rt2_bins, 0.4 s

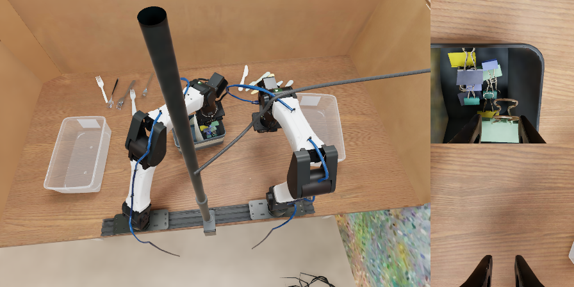R 268 -232 164, 16 0 -99, 0 -100 0, 19. L 360 -50 115, 18 -14 -97, 17 -97 17, 29. Camera -188 -23 965, 46 -2 -89, -9 -100 -2

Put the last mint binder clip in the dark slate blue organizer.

0 128 128 128 128 128 128 202 127 127 115 127 130 128 186
